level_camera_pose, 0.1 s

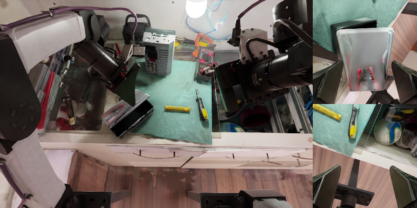R 200 390 198, -13 91 38, 95 0 32, 86. L -101 476 248, 60 76 -24, 52 -60 -60, 86. Camera 567, -2 90 43, 100 2 0
R550597299487591538595500532086 L475619312560576476552440440086

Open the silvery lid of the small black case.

R550597299487591538595500533087 L474618311559577475553440440087
